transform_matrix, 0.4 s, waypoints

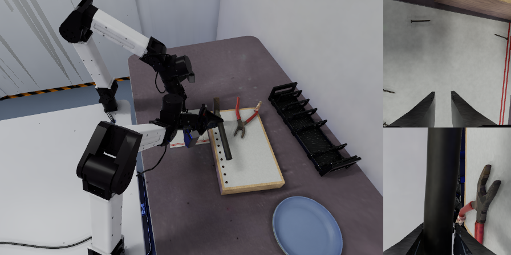R 403 20 135, 97 -10 -20, -19 9 -98, 21. L 301 156 74, 27 -36 -90, 2 -93 37, 12. Camera 209 -374 719, 13 55 -82, 97 -23 0
right matrix: -0.113 -0.192 0.975 0.403 -0.991 0.091 -0.098 0.020 -0.070 -0.977 -0.200 0.135; gripper: 0.021
left matrix: 0.963 0.016 0.268 0.301 0.115 -0.928 -0.356 0.156 0.243 0.373 -0.895 0.074; gripper: 0.012

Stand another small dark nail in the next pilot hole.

right matrix: -0.113 -0.192 0.975 0.403 -0.991 0.091 -0.097 0.020 -0.070 -0.977 -0.200 0.134; gripper: 0.000
left matrix: 0.910 0.413 0.013 0.277 0.404 -0.881 -0.248 0.176 -0.091 0.231 -0.969 0.062
